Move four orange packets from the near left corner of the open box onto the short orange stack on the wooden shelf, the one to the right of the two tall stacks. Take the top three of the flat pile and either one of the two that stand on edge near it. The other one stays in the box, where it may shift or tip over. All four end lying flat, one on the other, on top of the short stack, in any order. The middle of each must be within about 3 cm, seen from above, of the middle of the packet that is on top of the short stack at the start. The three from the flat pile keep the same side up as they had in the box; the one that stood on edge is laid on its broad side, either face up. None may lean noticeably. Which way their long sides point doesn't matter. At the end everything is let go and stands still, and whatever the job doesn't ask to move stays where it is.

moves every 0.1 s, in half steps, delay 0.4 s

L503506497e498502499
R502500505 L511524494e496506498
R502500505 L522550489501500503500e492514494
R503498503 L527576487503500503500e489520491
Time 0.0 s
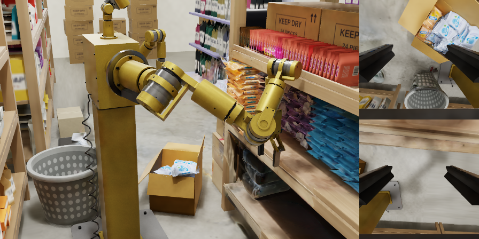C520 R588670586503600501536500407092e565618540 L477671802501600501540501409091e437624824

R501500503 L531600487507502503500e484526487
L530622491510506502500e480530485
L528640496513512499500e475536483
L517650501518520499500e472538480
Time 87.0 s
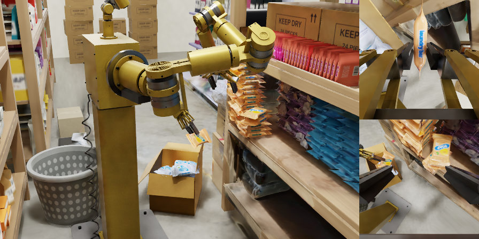C520 R553616654533582547582500443090e569563570 L525699731557570457548429448024e413654801

L502500494
L503498493
L504498495
L503498497
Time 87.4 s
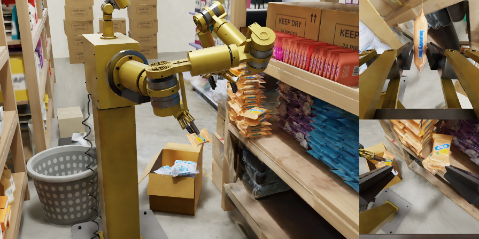C520 R553616654533582547582500443090e569563570 L525699730558570458548429448024e414654801

hold
hold
hold
hold
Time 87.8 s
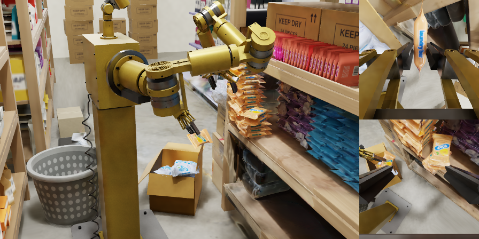C520 R553616654533582547582500443090e569563570 L526699729558570457548429449024e414655799

R499504508e500502504
R498518532506504507500e502516512
R495536559512508513500e505536515
R495558580516512519500e506556522
R494580599519516523500e504574528
R496598611520518525500e501588529
R492614614522516526500e496600526
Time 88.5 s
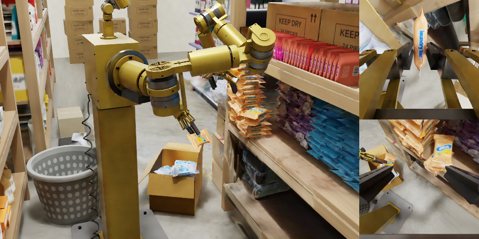C520 R553618658532581548580504441090e569566571 L526699729558570457548429449024e414655799

R487630609522516526500e491610522
R480644600522516526500e482616518
R467650590521512524500e474618515
R452654573518506520500e468616510
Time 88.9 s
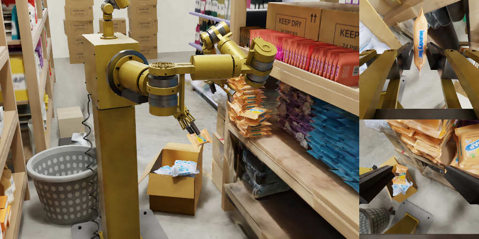C520 R553634681525577558570527434090e569581576 L526699729558570457548429449024e414655799

R434650555516502519500e462612504
R420642541514500519500e458604498
R409628525513496516500e457592495
R405608515511494515500e458578491
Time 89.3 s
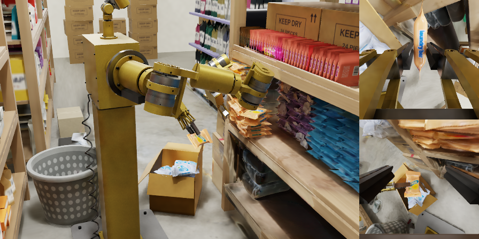C520 R549660703520569570557550435090e565603579 L526699729558570457548429449024e414655799

R412590503508492512500e463562491
R429564499507494509500e471546492
R456540497504496506500e483528495
R479518498e492512499
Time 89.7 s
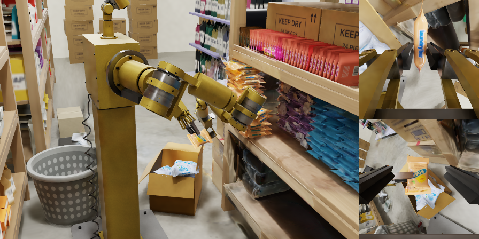C520 R534685712511562578551564442090e558622579 L526699729558570457548429449024e414655799

R496506498
hold
hold
hold
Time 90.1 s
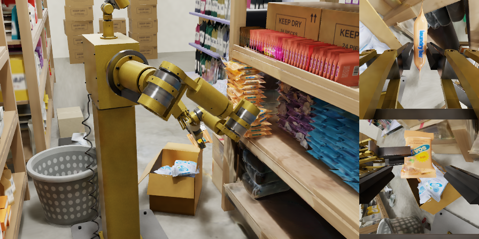C520 R522696712505559581549569447090e552631577 L526699729558570457548429449024e414655799

R499510513e494502510
R497532538e477514529
R493548553e462522540
R489542543e465520533
R490520520e482510517
R496506505
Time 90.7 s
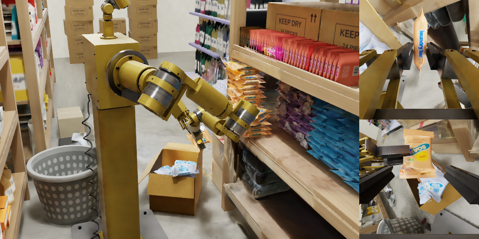C520 R522698715505559581549569447090e551632579 L526699729558570457548429449024e414655799

hold
hold
hold
R500500500501502503460
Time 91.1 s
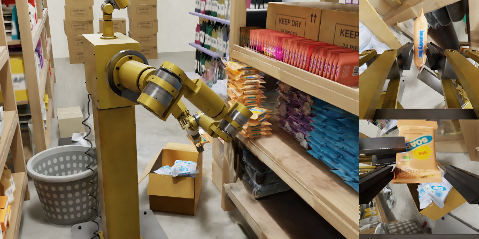C520 R521705721505559581549569447090e546635584 L526699729558570457548429449024e414655799

R500500500502502501460
R498500499500500500460
R498500499499500502460
R502498501500500500460
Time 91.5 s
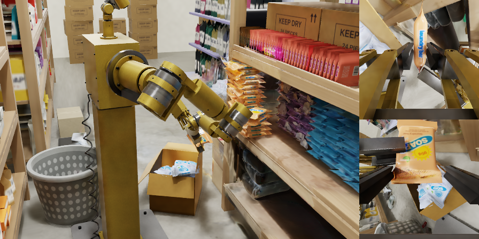C520 R521705721505559581549569447086e546635584 L526699729558570457548429449024e414655799

R500500500500500500460
hold
hold
hold
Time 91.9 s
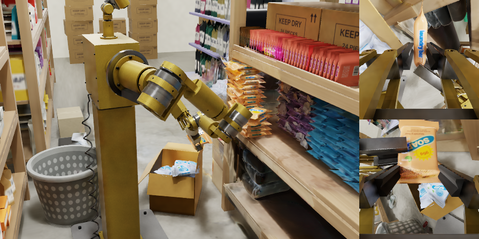C520 R520705721504558581548570447066e546635584 L525700729557570457549429449024e414655799

hold
L500500500498500499523
L500500500498500499523
L500500500500500500520
L500500500500500500505
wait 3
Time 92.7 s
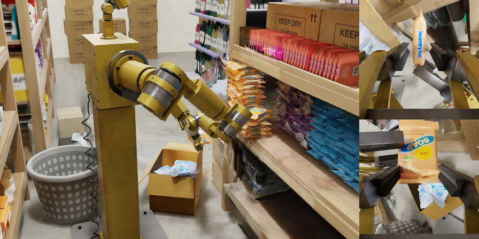C520 R520705721504558581548570447066e546635584 L526699729557570457548429449042e414655799

L473468519
L445436538
L463458532
L490490513
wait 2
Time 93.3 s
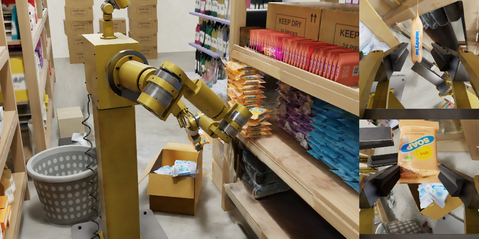C520 R520705721504558581548570447066e546635584 L523694731558569457547428449044e413654801

hold
R508470469493496495490
R516442435487492490490
R528422427486492486490
R530422426486492486490
R528422427486492488490
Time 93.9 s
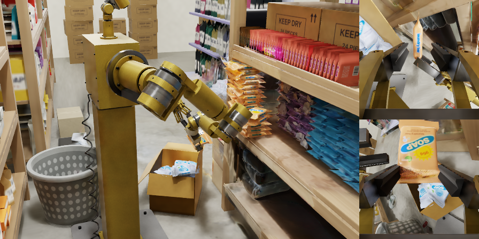C520 R520704720504559580548569446066e547633583 L520690734558569457547428449044e410652805

R530422428486492488490
R529420430486492486490
R530420428486492486490
R529420430486492486490
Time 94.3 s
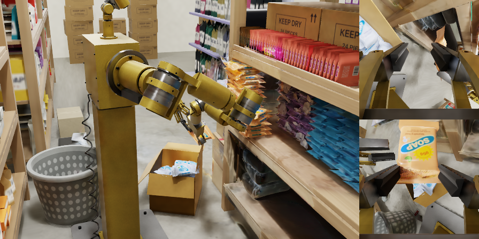C520 R523691704504568573556559442066e558620579 L520690734558569457547428449044e410652805

R529420430486492488490
R528418432486492488490
R533420431486492486490e514394471
R531420430486492486490e509394467
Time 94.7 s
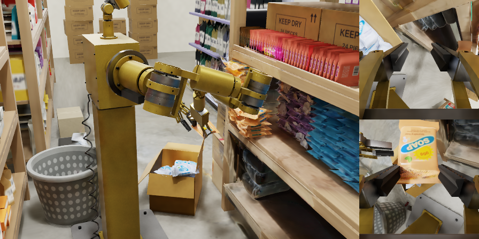C520 R528676688506576565565546440066e567602575 L520690734558569457547428449044e410652805

R533418429486492486490
R531418430486492488490
R531420430486494488490
R530420432488494487490
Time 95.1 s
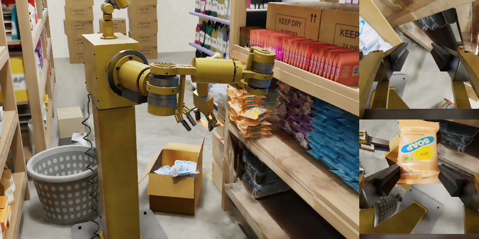C520 R532662672509583556572533439066e570583570 L520690734558569457547428449044e410652805

R528420432488492487490e484420455
R529420430486494488490e482422456
R533418431486494488490
R528420432486492488490
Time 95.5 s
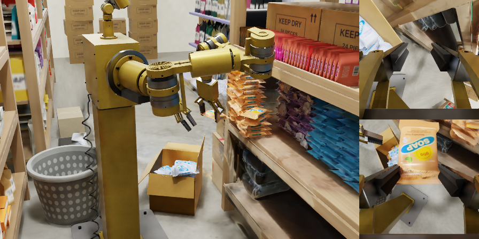C520 R538647656513588546578519441066e570567563 L520690734558569457547428449044e410652805

R528420432487494488490
R517450464494498493490
R507482494
hold
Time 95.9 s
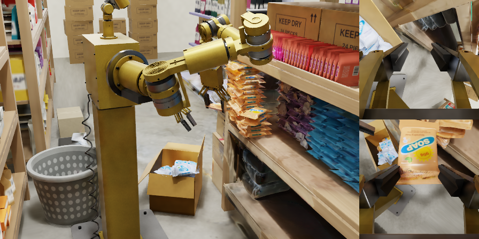C520 R543631640518592536583505445066e567554555 L520690734558569457547428449044e410652805

hold
R514506514503504499490e502504505
R550524553510514497490e506514518
R595546589516524493490e511526531
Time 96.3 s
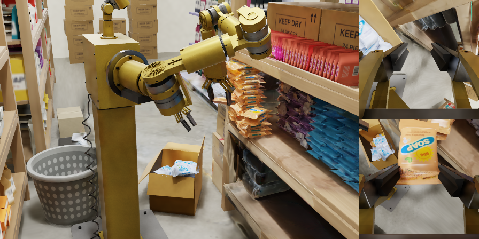C520 R546623633521592532584499446066e565549551 L520690734558569457547428449044e410652805

R630564599515530489490e513534542
R641572588512528486490e512538544
R622568566511520485490e510534539
R578548536505512489490e505524524
R530522510500504496490e502510512
